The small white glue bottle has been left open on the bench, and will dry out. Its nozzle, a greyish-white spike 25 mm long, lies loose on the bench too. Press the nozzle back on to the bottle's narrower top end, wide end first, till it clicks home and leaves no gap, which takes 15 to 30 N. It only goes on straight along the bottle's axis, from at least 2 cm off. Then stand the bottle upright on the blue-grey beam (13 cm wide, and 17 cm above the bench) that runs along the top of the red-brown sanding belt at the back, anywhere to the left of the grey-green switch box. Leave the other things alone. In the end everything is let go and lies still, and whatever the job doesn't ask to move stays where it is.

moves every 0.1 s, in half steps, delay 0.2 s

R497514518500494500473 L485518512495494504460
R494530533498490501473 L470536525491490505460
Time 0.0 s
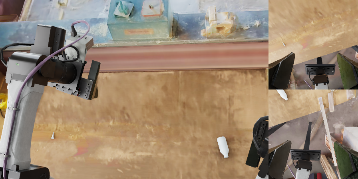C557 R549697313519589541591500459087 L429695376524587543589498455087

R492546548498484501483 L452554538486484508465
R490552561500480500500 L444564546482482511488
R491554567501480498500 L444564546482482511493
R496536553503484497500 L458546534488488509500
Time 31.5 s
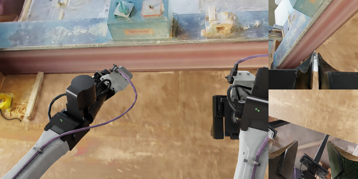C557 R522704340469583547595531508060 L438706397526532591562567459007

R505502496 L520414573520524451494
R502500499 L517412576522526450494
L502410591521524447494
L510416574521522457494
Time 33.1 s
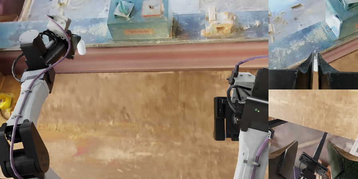C557 R523705339471584545595529507060 L417704438548519586585512449007

L505466548515526477494
L514472538516526481494
L514472538519524485494
L510474535519522486494
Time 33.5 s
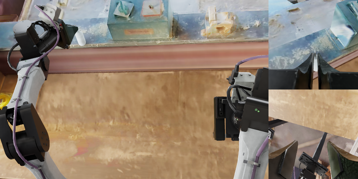C557 R523705339471584545595529507060 L414705447553516583584501446007

L509482525518518491494
L509488518517516493494
L509494516515514494494
L508500514513514494494
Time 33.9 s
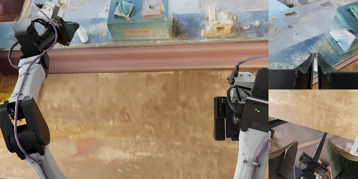C557 R523705339471584545595529507060 L414705450557512581582498443007

L509500512513514496494
L507506511512514497494
L507512509512514497494
L507514509510514497494
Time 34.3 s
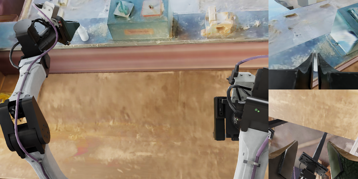C557 R523705339471584545595529507060 L414705451557510581582498443007

L508514506509514495494
L506514507507512496494
L506514507507512496494
L506514507505512496494
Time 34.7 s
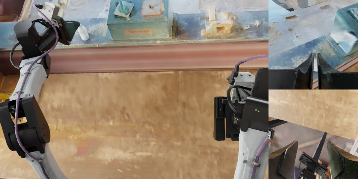C557 R523705339471584545595529507060 L414705451558508581582499442007

L505514505505512496494
L505512505503510497494
L505512503501508498494
L504512501
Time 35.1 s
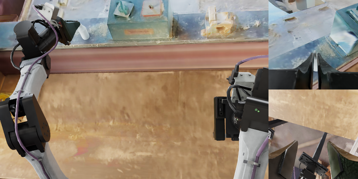C557 R523705339471584545595529507060 L415705452561505579580500439007

L502512499
L502512499
L502512499
L502512499
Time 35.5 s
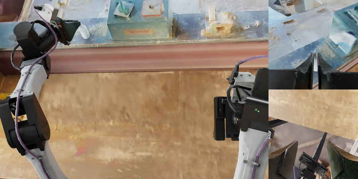C557 R523705339471584545595529507060 L415706452562503578578501438007

L502508499496500499540
L502502499496500499540
L502498499496500501540
L501474496504500501515
L494452487511500503510
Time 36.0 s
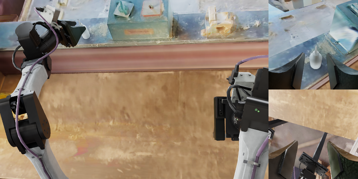C557 R523705339471584545595529507060 L415711453562507578578496438047

L486444481516500504500
L473438462516500504500
L463430450518500503500
L464412446520500505500
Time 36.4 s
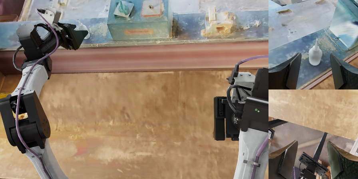C557 R523705339471584545595529507060 L413716451562511578578492438059

L473388447527502507500
L487380452529504509500
L492388457529506509500
L494402462525504508500
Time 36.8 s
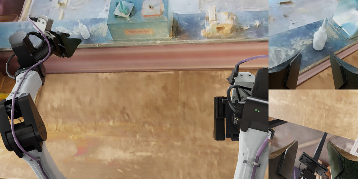C557 R523705339471584545595529507060 L407715445561512578579489440059

L493412467525504508500
L493414467523502508500
L493410467525502508500
L493404467525502510500
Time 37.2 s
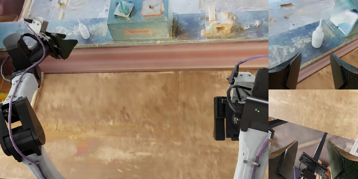C557 R523705339471584545595529507060 L405714443562511578579489439059

L496404472527504509500
L499406475525504510500
L502412479525502510500
L505414480525502510500
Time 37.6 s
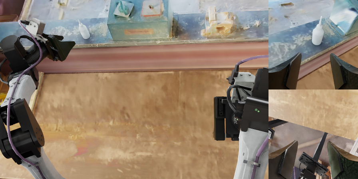C557 R523705339471584545595529507060 L404713441562511578579489439059

L503412482525502510500
L503412482525502510500
L504416484525502510500
L501432489521500509500
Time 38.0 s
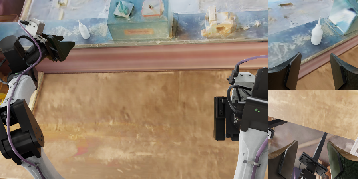C557 R523705339471584545595529507060 L404711440562510578578490439059

L500456494514500506500
L498480501509500504500
L497494505
L497498505
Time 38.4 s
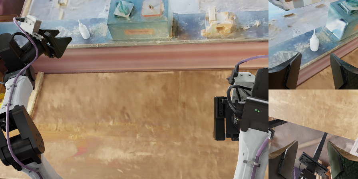C557 R523705339471584545595529507060 L404703438562506578578498438059

L499502504
L499502502
L499504502
L499504502
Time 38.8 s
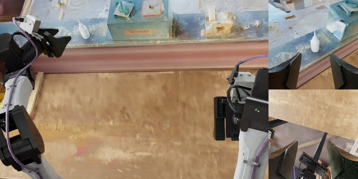C557 R523705339471584545595529507060 L404702438562505578578500438059

L499504502
L499504502
L499504502
L501504502
L501504502
L501504502
L501504502
L501504502
L501504502
L501504502
L501504502
L501504502
L501504502
L501504502
L501504502
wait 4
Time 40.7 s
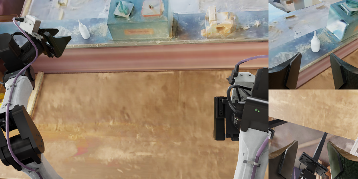C557 R523705339471584545595529507060 L404702438562505578578500438059

hold
hold
hold
hold
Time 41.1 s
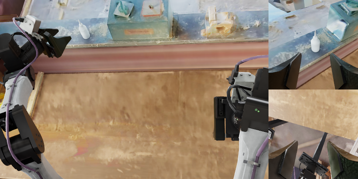C557 R523705339471584545595529507060 L404702438562505578578500438059

done
